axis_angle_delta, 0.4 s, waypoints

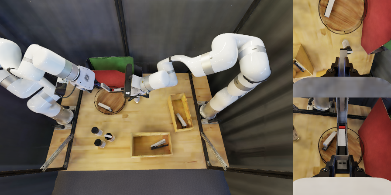R 64 55 280, 18 70 -70, 98 -7 18, 23. L 54 191 362, 13 -36 -92, 98 -7 17, 9. Camera -328 -60 1002, 43 -1 -90, -4 -100 0

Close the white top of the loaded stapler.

right rotation: 0.59 -0.27 0.77 0.1; gripper: 0.0
left position: -0.1 -7.3 -1.0; rotation: 0.77 -0.59 0.25 0.5; gripper: 0.8
